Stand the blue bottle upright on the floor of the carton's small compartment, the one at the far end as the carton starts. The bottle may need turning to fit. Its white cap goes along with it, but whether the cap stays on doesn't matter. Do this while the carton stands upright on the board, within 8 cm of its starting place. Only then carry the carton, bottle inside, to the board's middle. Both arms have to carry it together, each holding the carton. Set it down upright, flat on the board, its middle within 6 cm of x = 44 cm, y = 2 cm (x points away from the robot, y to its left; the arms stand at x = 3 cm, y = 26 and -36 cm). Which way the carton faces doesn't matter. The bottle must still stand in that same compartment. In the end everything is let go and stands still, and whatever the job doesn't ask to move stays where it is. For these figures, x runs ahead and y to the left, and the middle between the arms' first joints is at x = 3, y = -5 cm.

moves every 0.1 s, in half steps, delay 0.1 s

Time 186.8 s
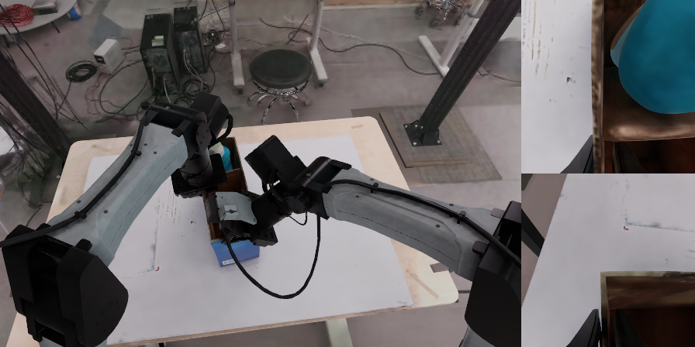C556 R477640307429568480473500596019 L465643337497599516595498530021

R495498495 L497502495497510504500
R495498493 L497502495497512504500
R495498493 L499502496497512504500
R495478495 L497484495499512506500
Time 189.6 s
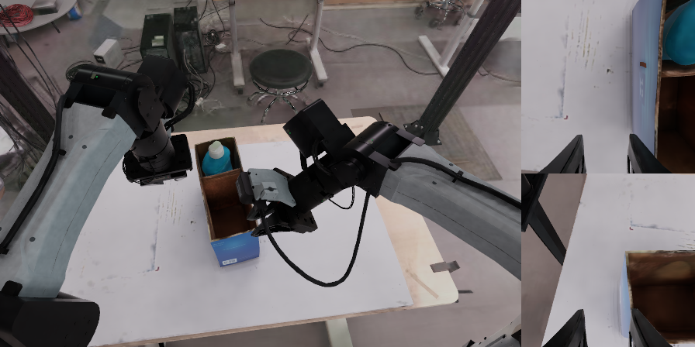C556 R492619304429568480472499596028 L453620331494598521597501525030

hold
hold
hold
hold
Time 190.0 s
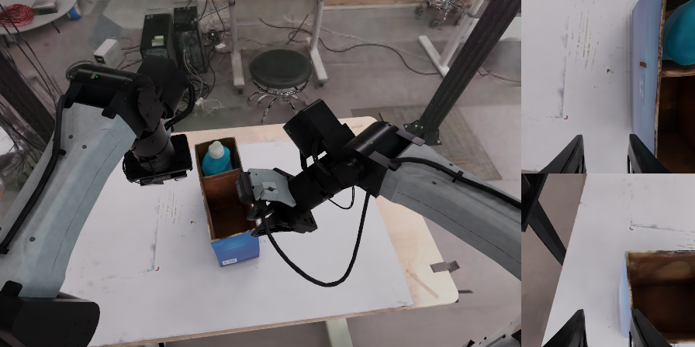C556 R492619304429568480472499596028 L453620331494598521597501525030

hold
hold
hold
hold
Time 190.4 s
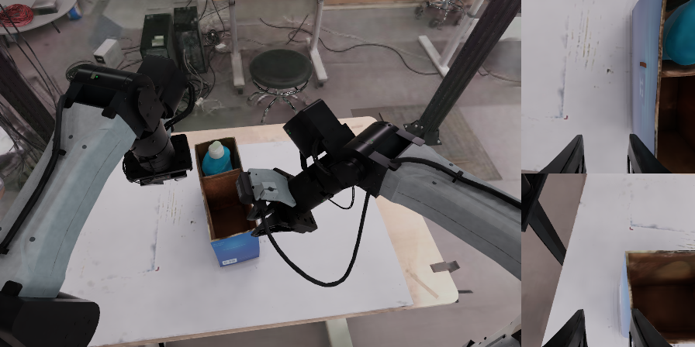C556 R492619304429568480472499596028 L453620331494598521597501525030

done
